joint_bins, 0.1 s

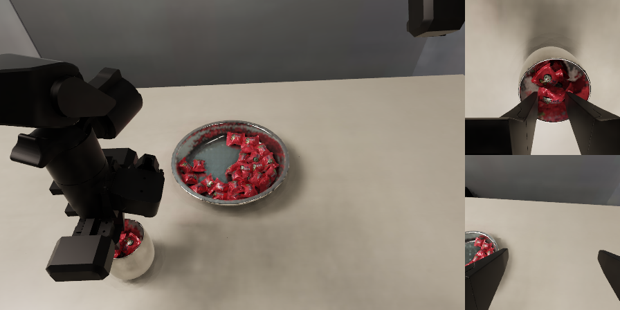R joints -1 70 77 -46 -1 0, 351 -286 309, 78 0 -63, -1 -100 -1, 86. L joints -24 93 64 -61 0 70, 252 168 77, 0 0 -100, -100 8 0, 26. Camera 0 16 464, 71 -6 -70, -11 -99 -3

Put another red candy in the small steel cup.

128 128 128 128 128 128 255 128 128 133 122 128 128 79
